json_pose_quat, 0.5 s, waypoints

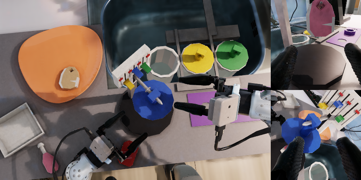R 279 -92 226, 48 83 -29, 80 -27 54, 47. L 263 26 80, 43 -90 5, -90 -43 0, 68. Camera 163 45 803, 25 -7 -97, -28 -96 0
{"right": {"position": [0.279, -0.092, 0.226], "rotation": [0.130, -0.547, -0.589, -0.580], "gripper": 0.047}, "left": {"position": [0.263, 0.026, 0.080], "rotation": [0.386, 0.583, -0.367, 0.614], "gripper": 0.068}}

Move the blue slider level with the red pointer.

{"right": {"position": [0.287, -0.089, 0.241], "rotation": [-0.006, -0.422, -0.658, -0.624], "gripper": 0.022}, "left": {"position": [0.263, 0.025, 0.078], "rotation": [0.384, 0.585, -0.367, 0.613], "gripper": 0.070}}
